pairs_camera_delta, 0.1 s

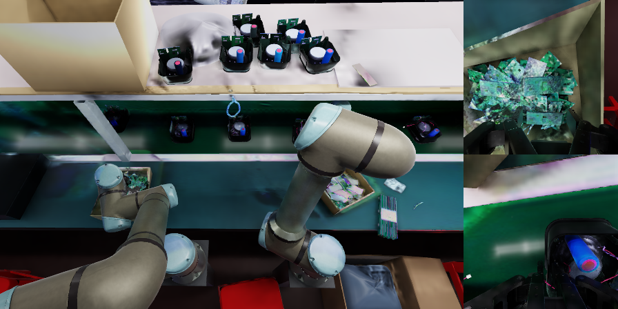R 406 -111 1201, 7 16 98, -99 -12 9, 15. L -452 180 1025, -28 38 88, -26 85 -45, 67. Camera 1038, -2 -50 -86

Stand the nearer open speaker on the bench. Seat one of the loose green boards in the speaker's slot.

R: position x=+0 y=+1 z=+5 rotation rx=-0.5 ry=-0.1 rz=+0.1 grip=+1 | L: position x=+0 y=+2 z=+3 rotation rx=-0.1 ry=+0.0 rz=+0.1 grip=-1
